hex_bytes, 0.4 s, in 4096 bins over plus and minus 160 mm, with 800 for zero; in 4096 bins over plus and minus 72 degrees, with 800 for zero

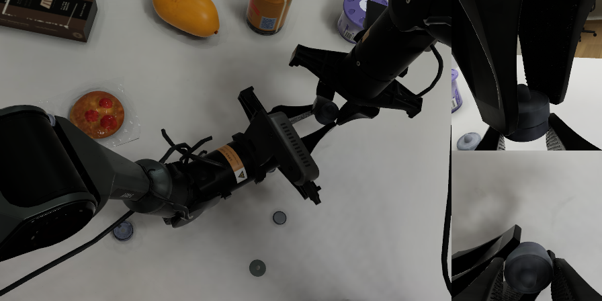R 200 587 313, -15 99 -2, 94 14 -32, 29. L 192 616 310, 84 7 54, 53 6 -84, 25. Camera 708, 10 92 39, 99 -10 0

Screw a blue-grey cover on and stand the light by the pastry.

7FF80E8087FF7F6AE3D53800803800800800800F0A
